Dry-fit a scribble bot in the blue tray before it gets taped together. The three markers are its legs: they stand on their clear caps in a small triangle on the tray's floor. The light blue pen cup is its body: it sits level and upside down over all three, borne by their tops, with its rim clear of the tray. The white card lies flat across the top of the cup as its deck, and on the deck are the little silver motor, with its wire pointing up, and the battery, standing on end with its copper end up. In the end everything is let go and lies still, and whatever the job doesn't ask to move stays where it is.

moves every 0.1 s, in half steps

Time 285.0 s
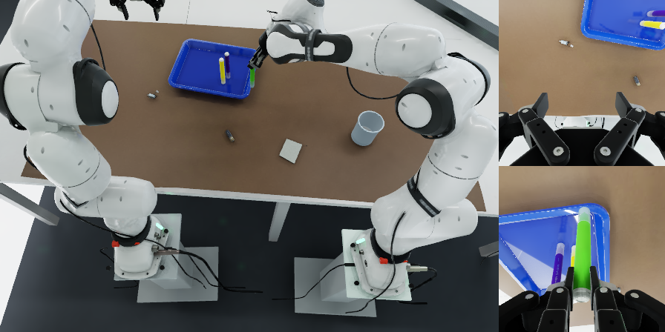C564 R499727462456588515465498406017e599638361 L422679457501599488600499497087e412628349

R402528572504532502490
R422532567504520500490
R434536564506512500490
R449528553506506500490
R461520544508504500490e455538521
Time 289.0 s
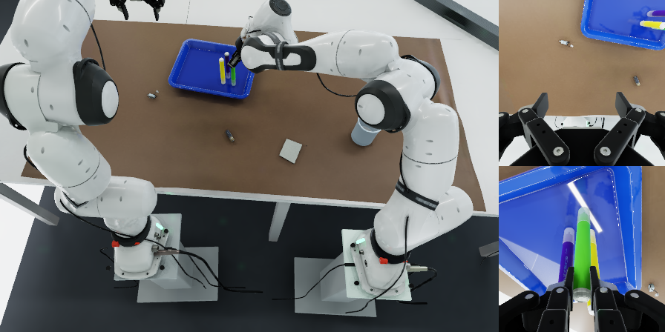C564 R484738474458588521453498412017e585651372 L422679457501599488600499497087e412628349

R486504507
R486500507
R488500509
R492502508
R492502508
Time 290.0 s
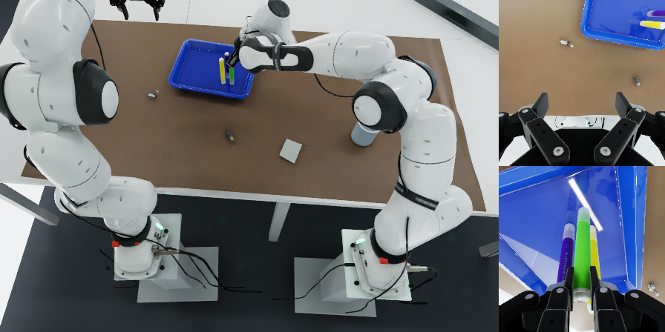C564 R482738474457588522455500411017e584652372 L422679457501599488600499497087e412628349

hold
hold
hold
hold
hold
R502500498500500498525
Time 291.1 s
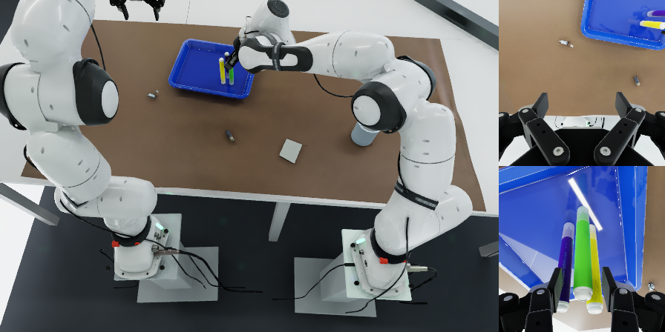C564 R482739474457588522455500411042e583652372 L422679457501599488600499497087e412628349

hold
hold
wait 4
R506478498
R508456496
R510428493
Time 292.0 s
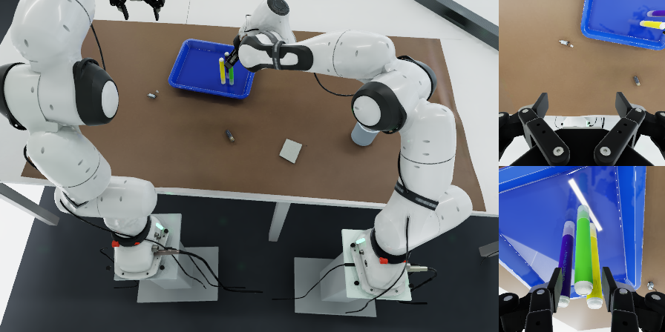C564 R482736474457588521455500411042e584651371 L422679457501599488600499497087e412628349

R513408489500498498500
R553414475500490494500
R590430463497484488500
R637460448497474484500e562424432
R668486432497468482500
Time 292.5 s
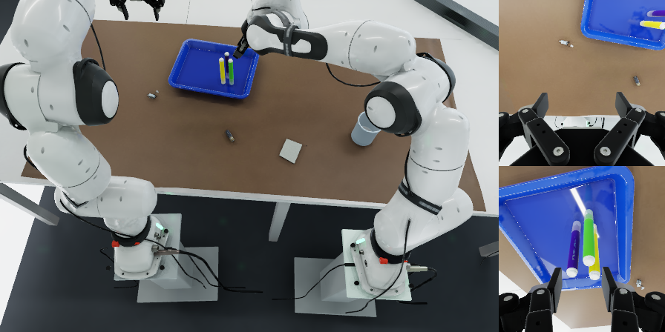C564 R493722472462591518464503407042e589644365 L422679457501599488600499497087e412628349

R686508419497466482500
R693522410499466482500
R693528404499466482500
R691532403499466482500
R689532403499466482500
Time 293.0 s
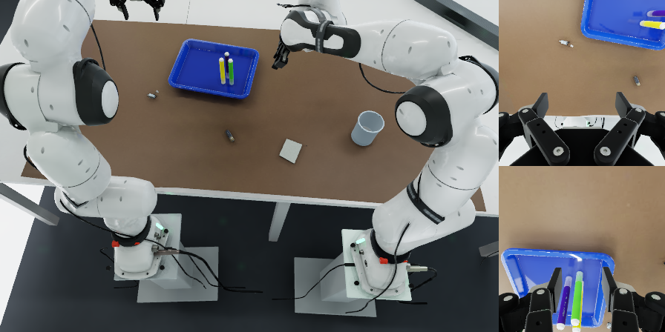C564 R527725461472595509486505401042e600633352 L422679457501599488600499497087e412628349

R685530403499466482500
R683528405499466482500
R681528407499466484500
R679526409499466484500
R681528411501466482500
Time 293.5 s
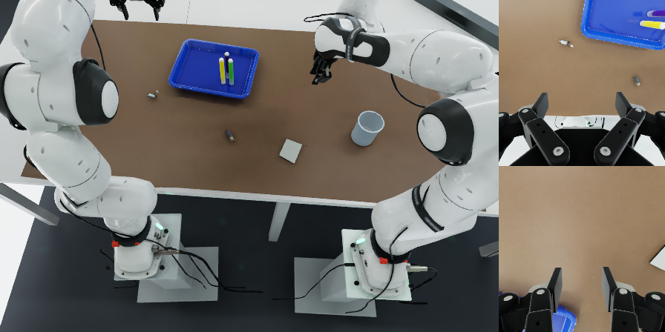C564 R560730448482598502508504400042e606627338 L422679457501599488600499497087e412628349

R681528411501464482500
R683530413503464478500
R673530418503466478500
R664530420503468478500
R638526430503472482500
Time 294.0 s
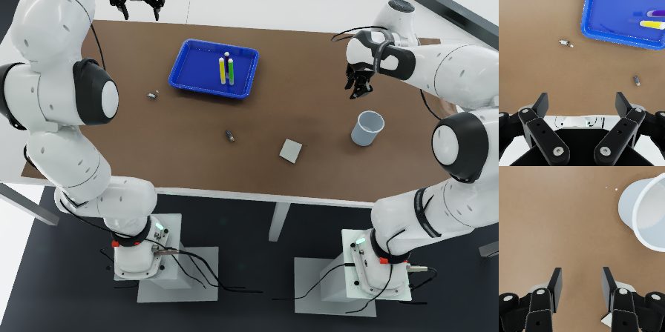C564 R591734437493600499528501404042e610624326 L422679457501599488600499497087e412628349

R618524437503474484500
R587518451503480486500
R564514464503484490500
R543510475504488492500
R531508482506490494500
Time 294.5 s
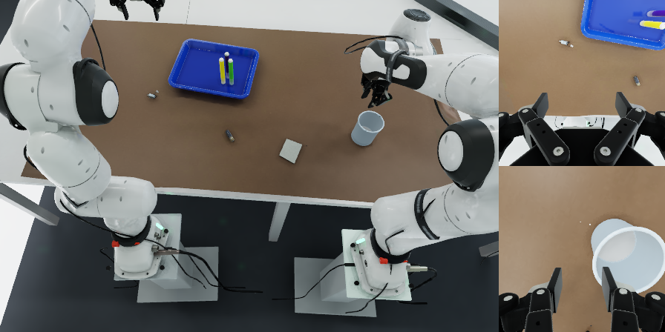C564 R604737431498600497537499407042e612624321 L422679457501599488600499497087e412628349

R523508485506494494500
R519506487506496494500
R517504489506496494500
R517504491506496496500
R515504491506496496500
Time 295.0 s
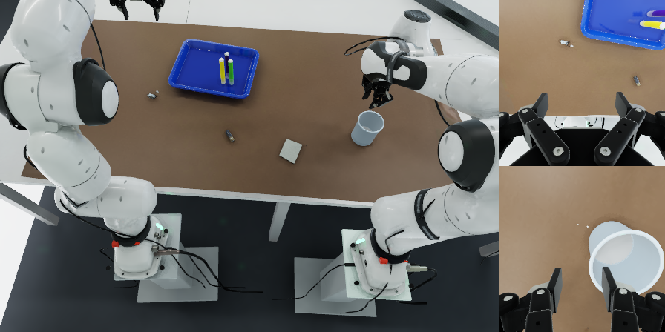C564 R605737430498600497538498408042e612624321 L422679457501599488600499497087e412628349

R515504491506496496500
R514504491506496496500
R508502492
R502500494
hold
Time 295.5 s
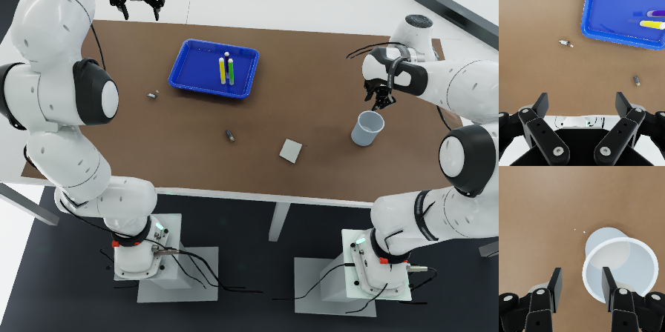C564 R607738428500600500540500408042e611624318 L422679457501599488600499497087e412628349

hold
R500500504
R500502504
R500502504
R500502504
R500502504
R500502504
R500502504
R500502504
R500502504
R500502504
R500502504
R500502504
R500502504
R500500504
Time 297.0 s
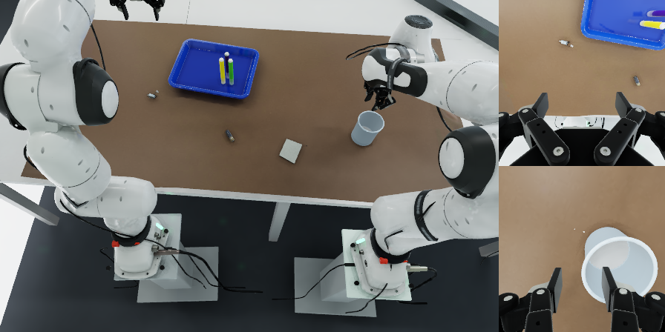C564 R607738428500600500540500408042e611624318 L422679457501599488600499497087e412628349

R500500504
R500498504
hold
hold
hold
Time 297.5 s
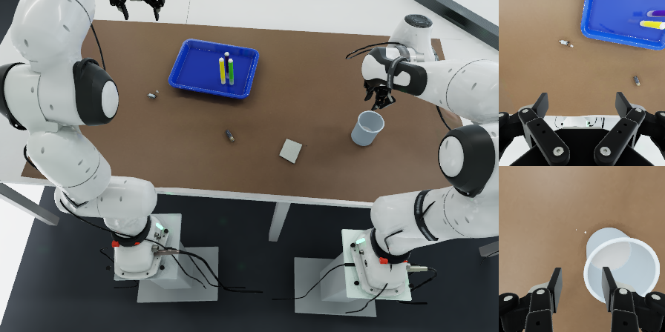C564 R607738429500600500540500408042e611624319 L422679457501599488600499497087e412628349

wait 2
R491512490498500500494
R485524481498500500494
R481534479498500500495
R479542477
R479546481
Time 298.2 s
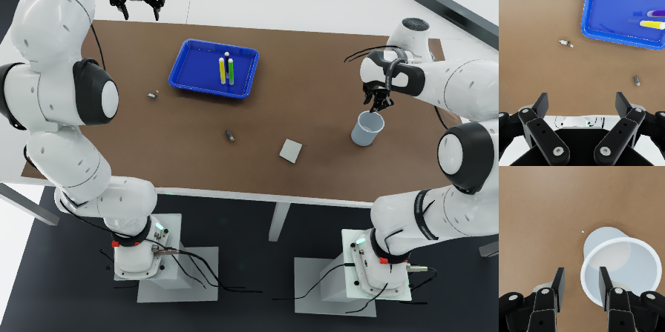C564 R606741428500600499540499409036e611624320 L422679457501599488600499497087e412628349

R481546483
R483542487
R483538489
R485530489
R485524489
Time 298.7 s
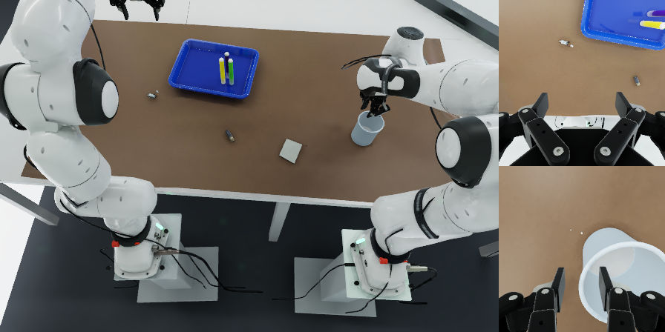C564 R606748427500600498541498409036e611624323 L422679457501599488600499497087e412628349

R485520489
R485516489
R485512489
R485512489
R485510491
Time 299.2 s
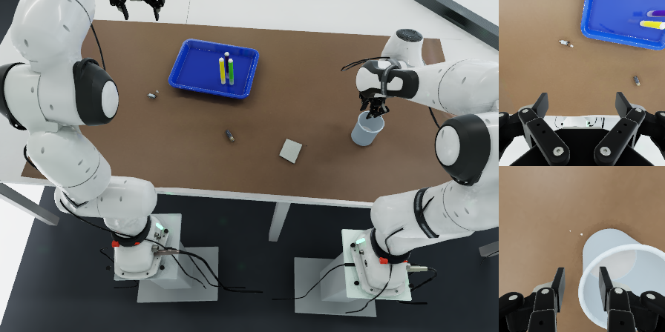C564 R606749427500600498541498409036e611624324 L422679457501599488600499497087e412628349

R485508491
R485508489
R485506489
R485506489
R485506491
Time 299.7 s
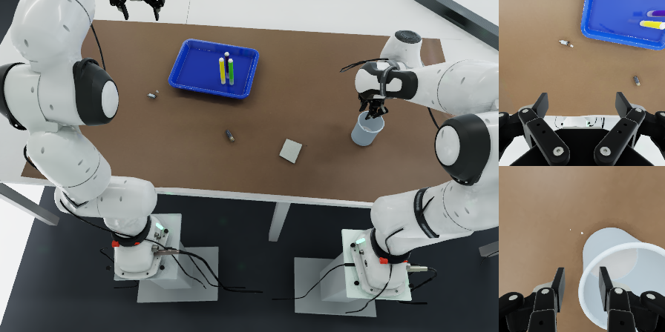C564 R605750427500600499541499409036e611624324 L422679457501599488600499497087e412628349

R490502493
R494498494
R498496496
R500494498
R500494498
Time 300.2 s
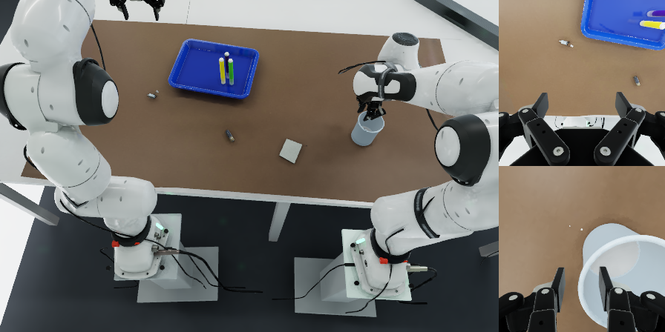C564 R604751426500600499540499408036e611624324 L422679457501599488600499497087e412628349

R500494498
R500494498
R500496496
R500498496
hold
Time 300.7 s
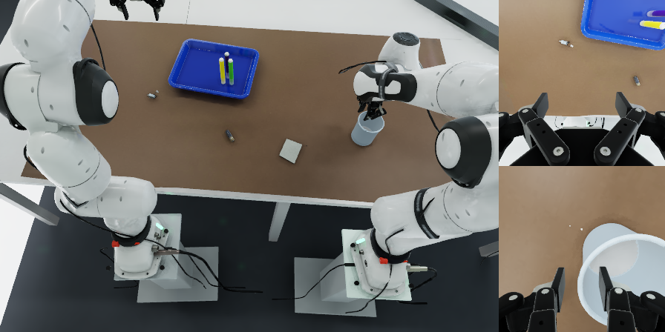C564 R604750426501600500540499408036e611624323 L422679457501599488600499497087e412628349

hold
hold
hold
hold
R500500500500502500464
R500500500500502500464
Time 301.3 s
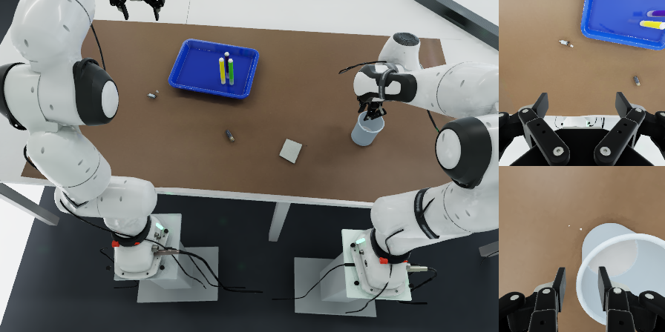C564 R604750426501600500540499408027e611624323 L422679457501599488600499497087e412628349

R500500500500500500466
R500500500500500500481
R500500500500500500492
R500502500500500500492
R500502500500500500492
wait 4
L510502497506506494500
L522502493511510487500
L543506483525522475500
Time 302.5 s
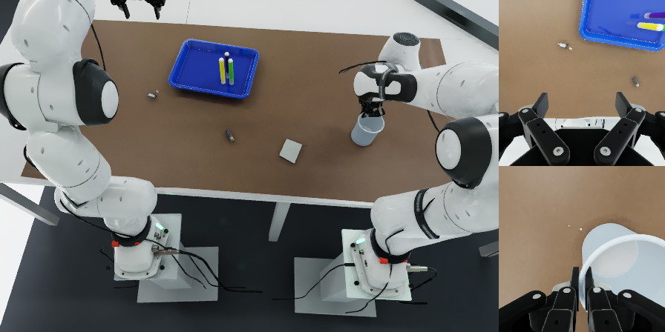C564 R604750426501600500539500408008e611624323 L424679459503599490600496494087e411628347

L558510470534530464500
R500480500 L569512454542536457500
R500458500 L573514440547538451500
R486426503498500506492 L574516431549540449500
R472396506497502512492 L576520429551542447500
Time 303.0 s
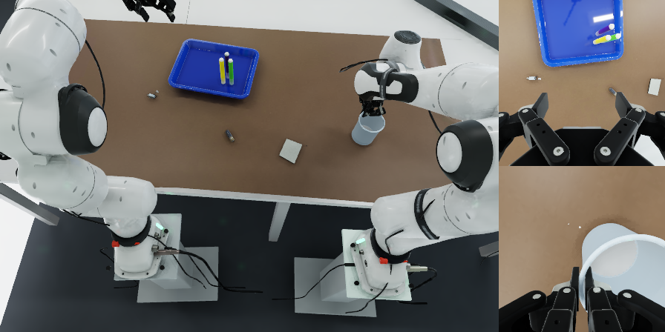C564 R603747425500600499539499408008e611624321 L438679457530595512591475468087e410626330

R433386518494506534492 L578520431551542447500
R399388526491508553492 L580520435553542447500
R372400534488508567492 L583518439553542447500
R364410540484508573492 L583516441553542447500
R359416546484508575492 L583514441551542447500
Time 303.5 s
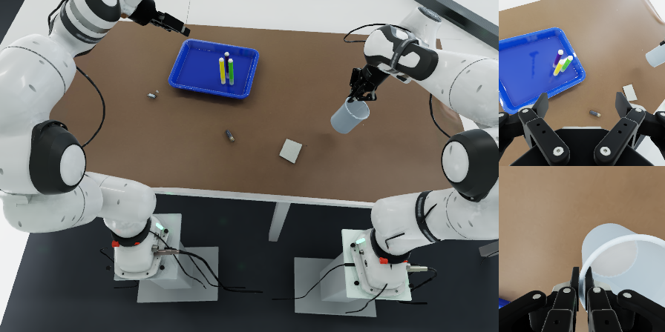C564 R583728427465594496529506405008e612624318 L454682449564572525566464434087e403627314

R357420553483508577492 L581512443551540447500
R355424557483508577492 L581510443551540447500
R357426559485508577492 L579506445551540447500
R357426559485508577492 L579504445551540445500
R359426556486508575493 L579502447551540445500
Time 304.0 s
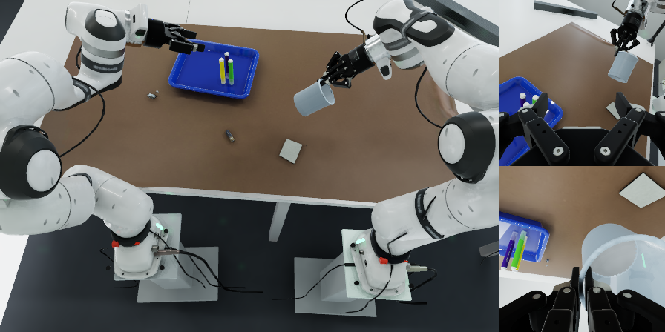C564 R554713433424565493516507402008e612625327 L469684442590539522534473410087e394629314

R359424556486508575493 L579500449549540445500
R359422556488508575492 L577502455549540447500
R369426554488508573493 L570506470543536453500
R377432553490508569493 L565510482540532458500
R395444548493506556492 L572510494526520470500
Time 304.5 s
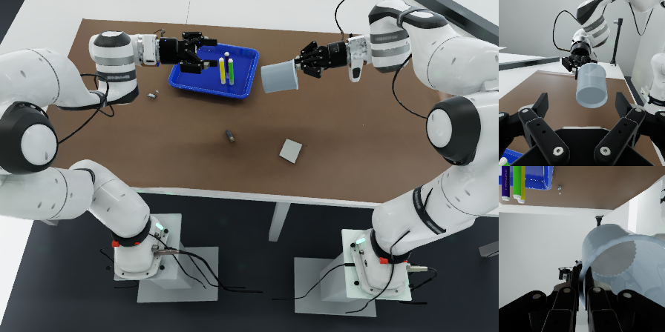C564 R529699439403523496505502400008e610626337 L483684432600506503504494400087e391628324

R408454544495506548493 L580508503517512481500
R432464538498504536492 L573502510508504492500
R450470533500502528493 L561496510506502496500
R468478530503502520493 L543494511
R476480527505500516493 L529496512
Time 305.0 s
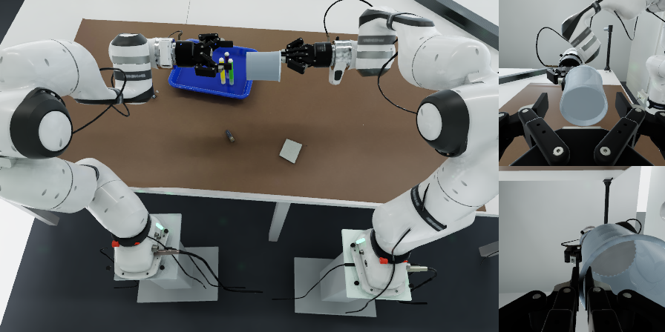C564 R519694442400504499501498400008e608628343 L493685432600500498498499400087e396627331

R483486525505500510493 L521500513
R487490523504498508493 L515502513
R489492523504498506493 L513502513
R489494521504498506493 L513502513
R491494521504500506493 L513504513
R491494521504500506493 L513504513
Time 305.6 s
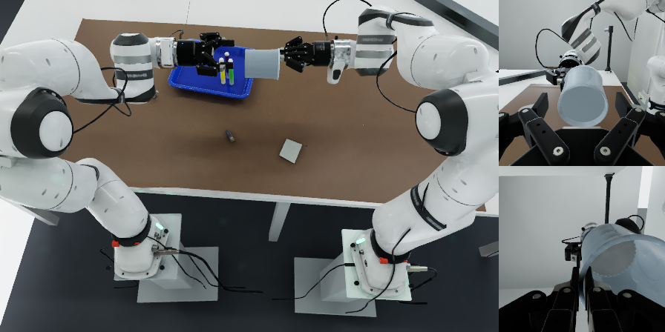C564 R518692443400502499501499400008e607628344 L494684432600500499499499400087e396627331

R491498519504498506493 L511504509
R495500514 L508504508
R499502510 L504502504
R502500506
hold
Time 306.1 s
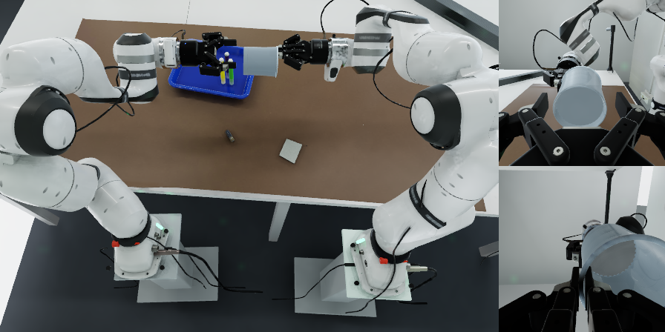C564 R517693445400500498502500400008e606630347 L496685434600500500500500400087e397627333

R502496496
R502496494
R502496494
R502496494
R504496494
R504496494
R504496494
R502498494
R502500494
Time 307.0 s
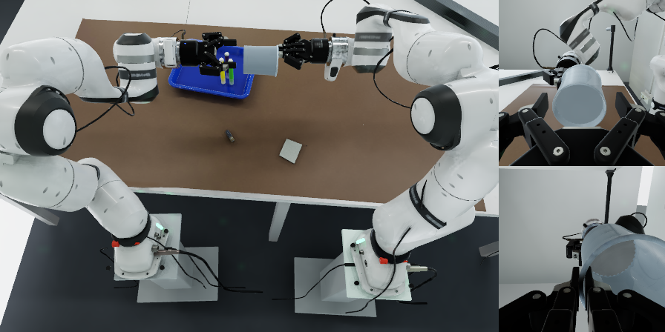C564 R517692445400499498502501400008e607630347 L496685434600500500500500400087e397627333

R502502494
R502504496
R502504496
hold
hold
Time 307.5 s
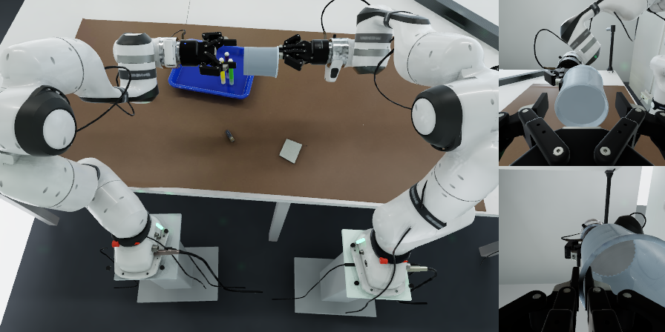C564 R517692444400499498502500400008e607629346 L496685434600500500500500400087e397627333

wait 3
L514500499
L530500498500504500500
L544504497
L554510501500506502500
L544514505500506504500
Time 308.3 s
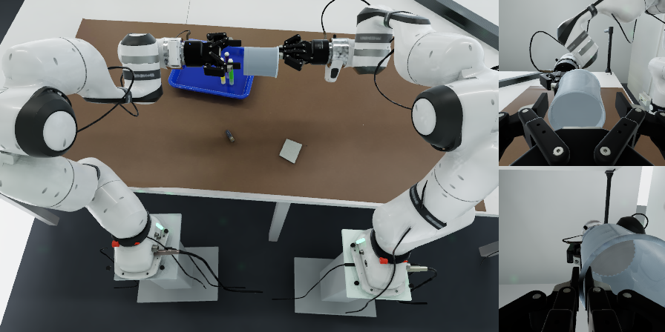C564 R517692444400500498502500400008e607629346 L500684432600499498498500400087e398627333

L539524512
L533532514
L527530514
L525534513
L523536509
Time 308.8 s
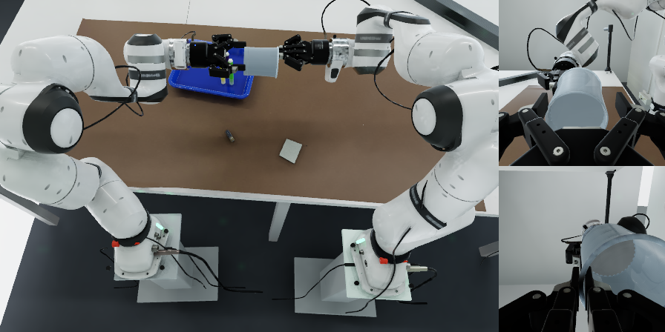C564 R517693444400500498502500400008e607629346 L503686432600500498498500400087e400626335

L522538507
L520534507
R498496500 L520534505
R498496502 L518536503
R498496502 L518536503
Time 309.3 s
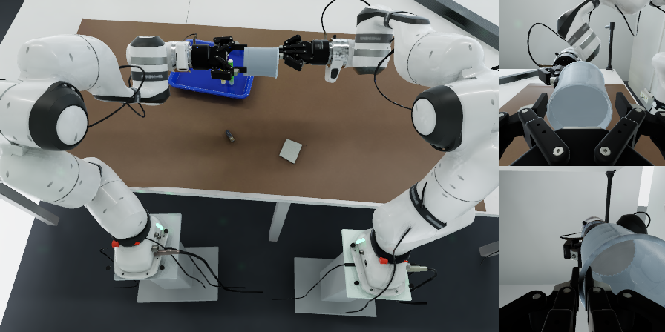C564 R517693444400500498502500400008e607629346 L504689433600501499499500400087e402626337

R498496502 L516532501
L514524501
L514518501
L512514499
L512512499
L512512499
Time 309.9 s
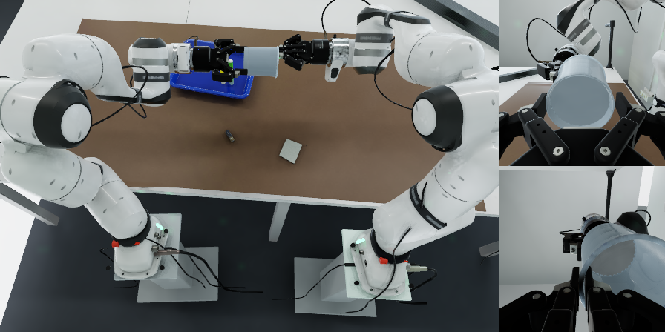C564 R517692444400500498502500400008e607629346 L504692433600501499498500400087e404626338

L512512499
L510510499
L508508502
L504504502
hold
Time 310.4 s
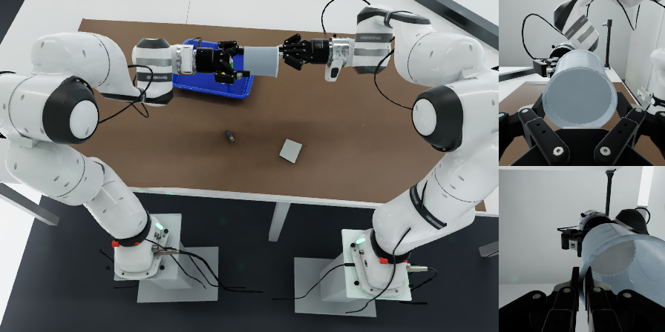C564 R517692444400500498502501400008e607629346 L506694433600501496496500400087e406627340

L496494502
R500504500 L494494500
R500506500 L494494500
R500506500 L494494500
R500506500 L494494500
R500506500 L494494500
R500504500 L494496500
L496496498
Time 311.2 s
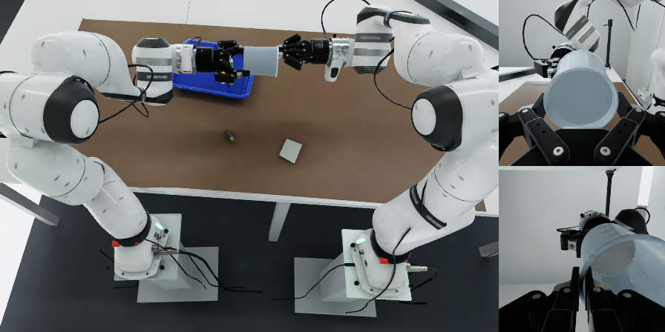C564 R517692445400500498502500400008e607629346 L506694434600501497497500400087e406627341

L498496496
L498496496
L498496496
L498496496
L498498496
L498500496
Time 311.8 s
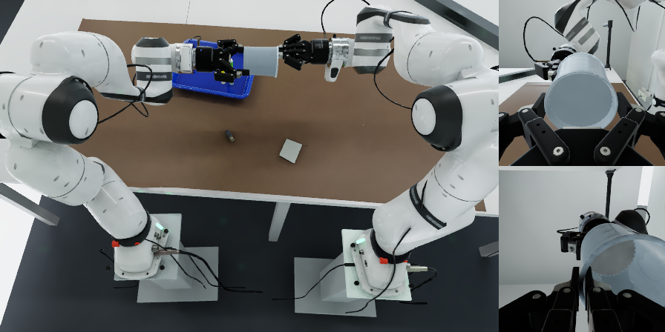C564 R517692445400500498502500400008e607629346 L506693434600501497497500400087e406627340

L498502496
L498504496
L498504496
L498504496498500500460
L498504496498500500460
L498504496498500500460
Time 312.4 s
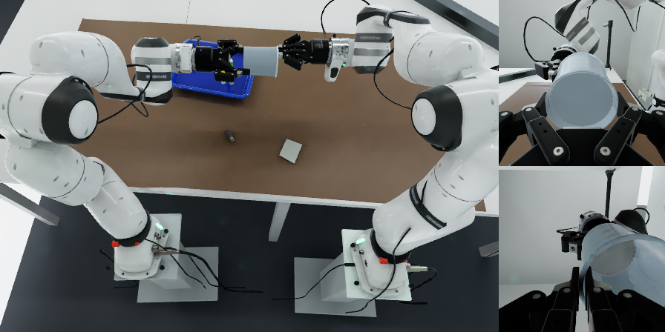C564 R517692445400500498502500400008e607629346 L506693434600501497497500400083e405627340

L500502496498500500460
L500502496498500500460
L500502496498500500460
L500502496
L500502496
L500502496
L502502496
L502502496
R504500502 L502502498
R504500502 L502502498
R504500502 L502502498
R504500502 L502502498
R504500502 L502502498
R504500502 L502502498
R504500502 L502502498
R504500502502502498523 L502502498
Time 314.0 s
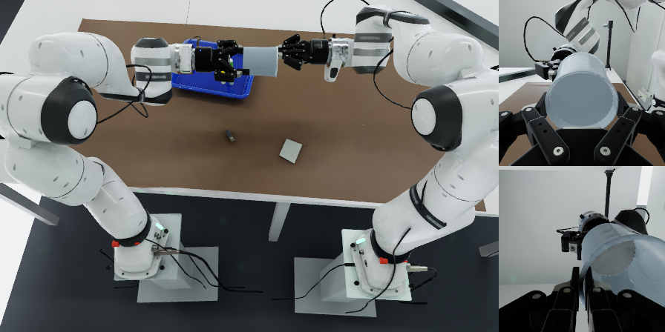C564 R516692444400500498502500400008e607629346 L505693434600501497497500400083e405627340

R504500502502502498523 L502502498
R504500502502502498523 L502502498
R500500498500500500511
R494500494 L500492508
R494500494 L500492508
R494500494 L500492508
R494500494 L500492508
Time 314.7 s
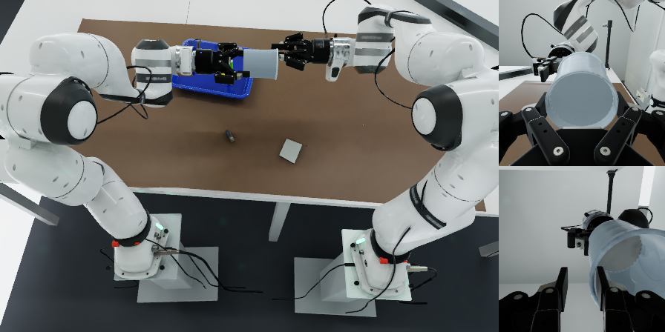C564 R518692445400500499501501400031e607629346 L506694432600501497497498400083e405627340

R494500494 L500492508
R494500494 L500496508
R494500494 L500498508
R510500495 L479500511
R528500496 L457500513
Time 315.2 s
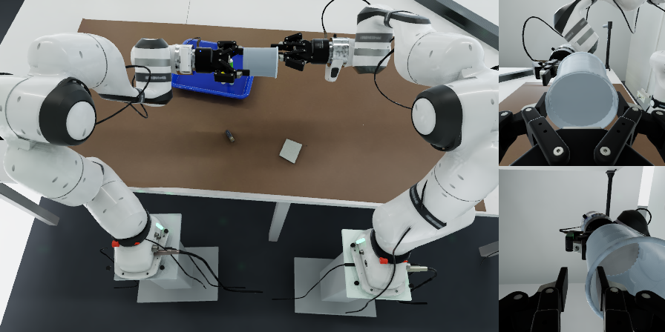C564 R517692445400500499501501400031e607629346 L505693433600500497497499400083e404627339

R550502497 L445506521497494512490
R566502496 L443508525489490523490
R562502490 L452508533478480537490
R553506485 L462506540471472550490
R537506482 L471504544467468558490
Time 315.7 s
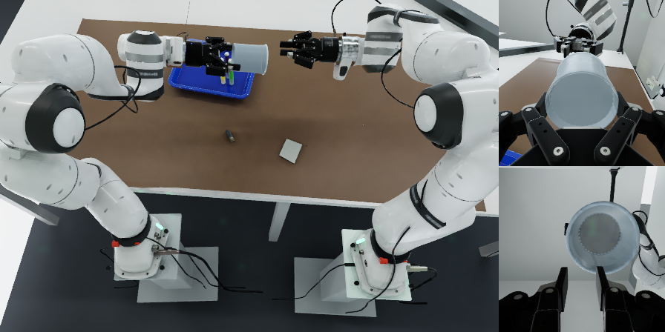C564 R525692447400498500500501400031e608629347 L496696440597521508510490401083e401626334

R527506478 L473504548466466562490
R523506479 L473510552464464562490
R521506479 L473518558464462562490
R521508479 L476524562462462562490
R519508481 L476530566462462564490
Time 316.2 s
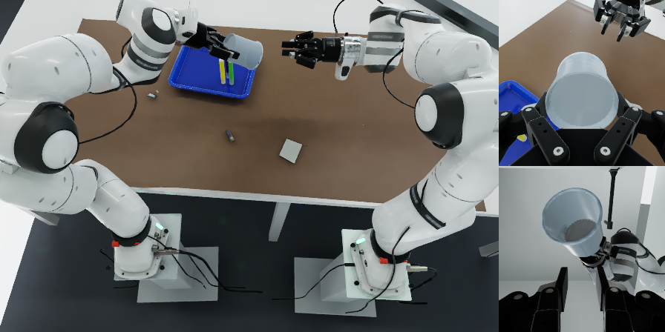C564 R526691447400499500500501400031e609629346 L491695448577561520539480410083e402626328

R519508481 L476536572460462565490
R519506481 L477542580460460565490
R519506481 L479548583458460567490
R515504483 L479550583456462567490
R511502489 L479550585456462567490
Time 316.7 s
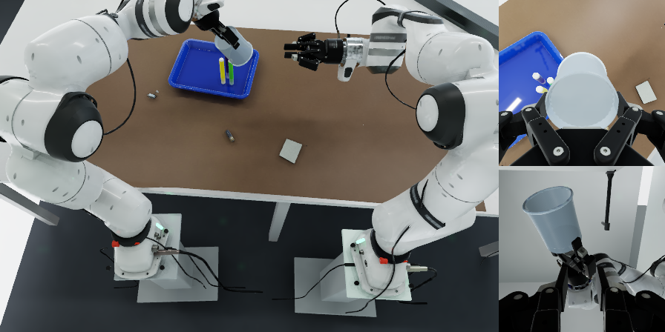C564 R528692445400499499501501400031e609629346 L486697457541589518567484427083e411626336

R504500494 L477548586458460567490
L479548581460462563490
L480546575463466558490
L482558575473474544490
L480568575480482531490
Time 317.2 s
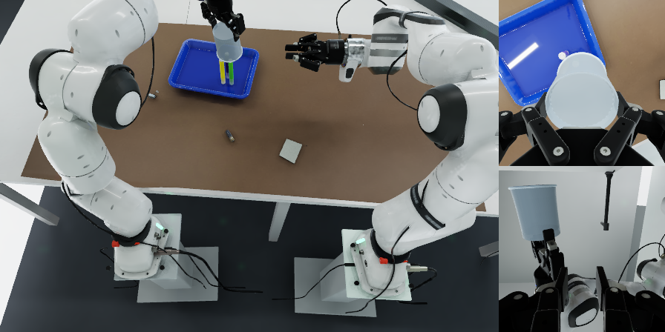C564 R529692445400500498502501400031e609629345 L483701468508600505583496444083e423632356

L484570563485488521490
L481564547489492515490
L480550531491494513490
L481540521493496510490
L483532513493496510490
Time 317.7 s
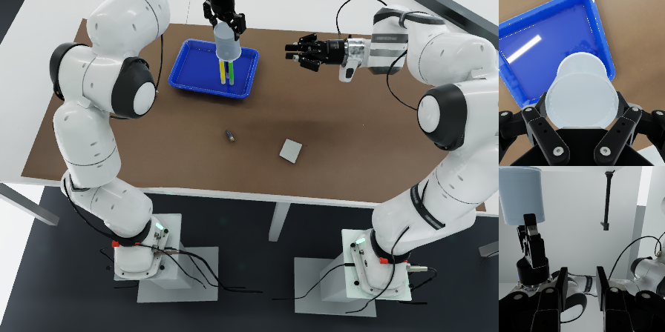C564 R529692445400500498502501400031e609629345 L482707474504600502585497447083e427636365

L485528509495498510490
L484528507495498510490
L484528507492498508490
L486528507492498508490
L486528505492498508490
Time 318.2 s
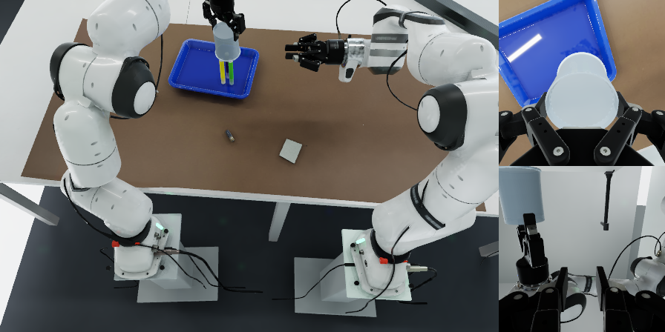C564 R528692444400500498502500400031e609629345 L481708474503600501585498447083e427637365

L488526507494498508490
L494520506496498506490
L498510506
hold
L500496500
